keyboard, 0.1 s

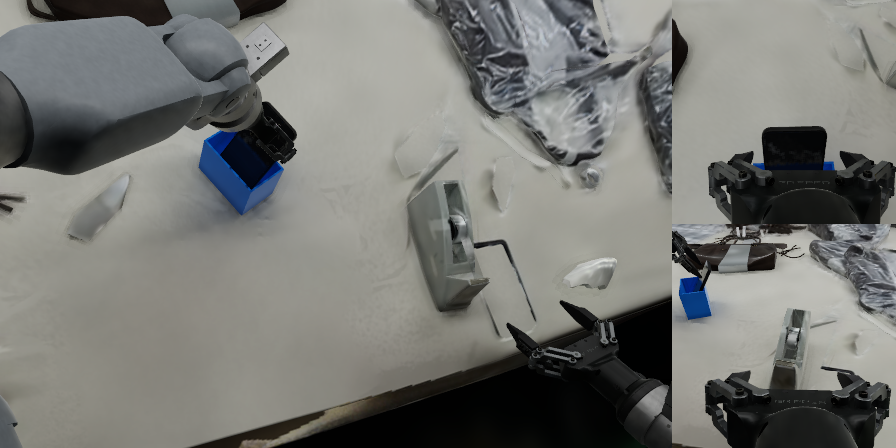R 528 689 228, -31 58 76, 92 -3 39, 102. L 130 738 492, 41 84 37, 69 -2 -73, 102. Camera 865, 28 87 41, 95 -31 0

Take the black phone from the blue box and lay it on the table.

-
